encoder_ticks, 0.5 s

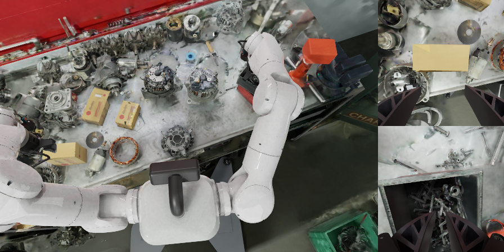R joints 33 -71 -89 -62 98 35 43, 543 -381 139, 12 -15 -98, 64 -75 19, 15. L joints 92 67 -46 -107 -112 42 -41, 236 495 233, 0 0 -100, 3 -100 0, 70. Camera -48 -31 1150, 35 -2 -94, -9 -100 -1
2419,1244,1040,1347,3167,2447,2537,15,3098,2816,1521,828,778,2527,1587,70

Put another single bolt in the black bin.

2417,1243,1043,1348,3169,2448,2538,16,3098,2816,1521,828,778,2527,1587,71
